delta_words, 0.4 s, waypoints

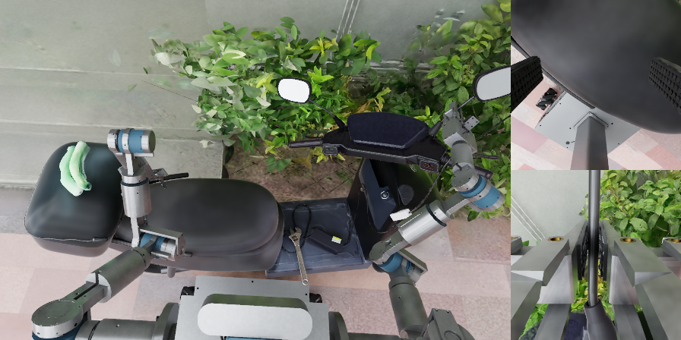R 641 811 655, 36 32 88, 79 40 -47, 9. L -343 1070 460, 0 100 1, 78 0 62, 92. Camera 1984, 2 89 46, 100 -2 0

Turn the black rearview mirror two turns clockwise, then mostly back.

R down 1 away 2 tipnear 1 ccw 1 close 5 L right 0
